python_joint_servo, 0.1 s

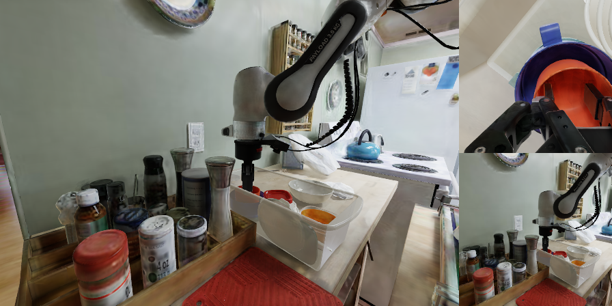R joints 22 23 11 -122 -8 145 -5, 477 320 58, -2 0 -100, -68 74 1, 38. Camera 137 692 288, 73 -65 -20, -66 -75 1
arm.servo_j([0.392, 0.409, 0.196, -2.123, -0.134, 2.524, -0.080])
arm.gripper.move(0.038)

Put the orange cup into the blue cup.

arm.servo_j([0.403, 0.421, 0.181, -2.139, -0.162, 2.565, -0.066])
arm.gripper.move(0.078)
